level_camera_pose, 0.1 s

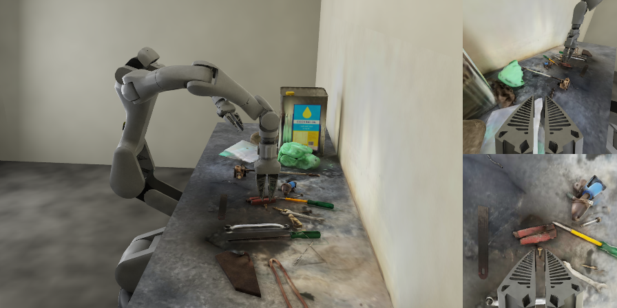R 142 766 1584, 0 100 0, 100 0 5, 23. L 41 639 2140, 49 58 -65, -80 0 -61, 26. Camera 811, 0 34 94, 100 0 0
R536692646500600500600500505023 L510660785549558435420500439026

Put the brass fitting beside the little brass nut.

R536695646500600500600500505025
